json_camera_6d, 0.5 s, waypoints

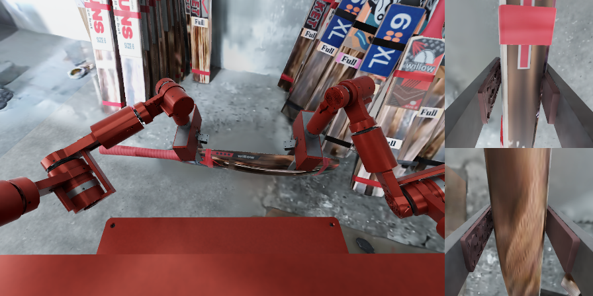R 234 46 724, -6 52 85, 11 -84 53, 44. L -79 23 755, 18 55 82, -8 84 -54, 29. Base. Camera 787, 0 -59 -81
{"right": {"position": [0.234, 0.046, 0.724], "rotation": [-0.993, -0.122, 0.005, 0.106, -0.843, 0.527], "gripper": 0.044}, "left": {"position": [-0.079, 0.023, 0.755], "rotation": [0.980, -0.028, -0.197, -0.085, 0.837, -0.541], "gripper": 0.029}, "base": [0.000, 0.000, 0.000]}

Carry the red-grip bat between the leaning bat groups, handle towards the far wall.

{"right": {"position": [0.234, 0.046, 0.724], "rotation": [-0.992, -0.123, 0.006, 0.108, -0.842, 0.528], "gripper": 0.000}, "left": {"position": [-0.079, 0.023, 0.756], "rotation": [0.980, -0.026, -0.199, -0.087, 0.837, -0.540], "gripper": 0.000}, "base": [0.000, 0.020, -0.050]}
